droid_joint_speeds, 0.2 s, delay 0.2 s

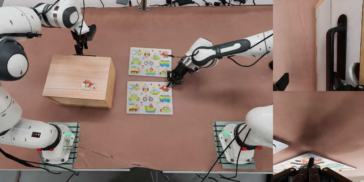R joints -33 60 57 -128 -6 142 69, 323 -153 17, -54 54 -64, -71 -70 1, 0. L joints -8 22 -6 -109 -1 110 81, 504 387 135, -36 3 -93, -93 8 37, 89. Camera -52 39 1041, 31 2 -95, 0 -100 -2

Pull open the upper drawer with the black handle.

[0.00, 0.00, 0.00, 0.00, 0.00, 0.00, 0.00, 1.00, 0.00, 0.03, 0.00, 0.06, 0.01, -0.01, 0.00, 0.01]
